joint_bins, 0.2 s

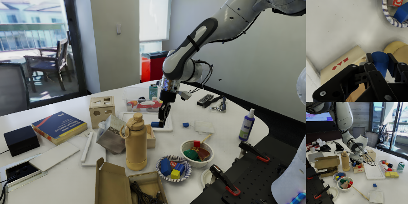R joints -40 43 33 -118 -10 145 -32, 544 6 148, -11 31 -95, -48 82 32, 28. Camera 31 519 634, 67 -59 -46, -65 -76 3

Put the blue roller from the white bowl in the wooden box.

127 138 132 142 122 117 103 1
